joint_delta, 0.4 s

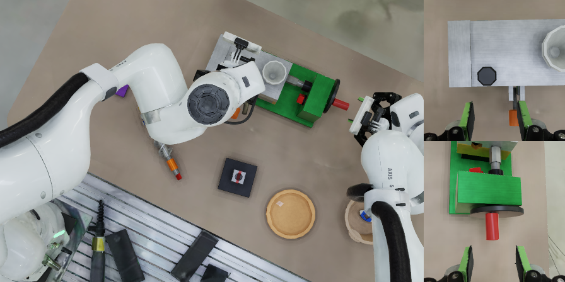R joints 45 5 -33 -119 45 137 -115, 607 -206 156, 24 51 -82, 95 5 31, 48. L joints -8 1 -26 -120 19 136 -50, 534 94 170, 36 2 -93, 7 -100 1, 50. Camera 275 16 1325, 10 5 -99, 44 -90 0

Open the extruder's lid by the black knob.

R500500500500500500500499 L506513507526496483520500
